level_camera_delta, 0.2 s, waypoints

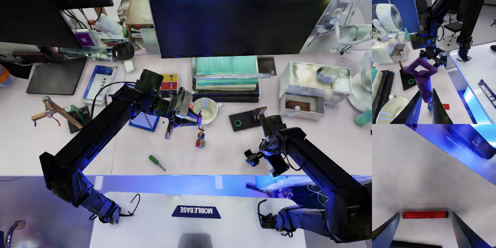R 253 851 230, -6 99 9, -86 0 -51, 78. L 10 631 273, 91 35 -23, -26 5 -96, 15. Camera 866, -4 92 38, 100 4 0

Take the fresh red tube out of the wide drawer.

R499498502501501500501 L499503494495502499485
